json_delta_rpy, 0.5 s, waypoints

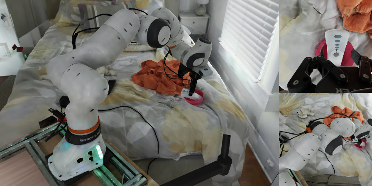R 744 49 63, 5 15 -99, 84 52 12, 72. Camera -284 -615 825, 56 62 -55, 74 -67 0

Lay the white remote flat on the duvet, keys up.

{"arm": {"position": {"x": 4.0, "y": 4.5, "z": -27.9}, "rotation": {"roll": -0.6, "pitch": -1.3, "yaw": 0.0}}}
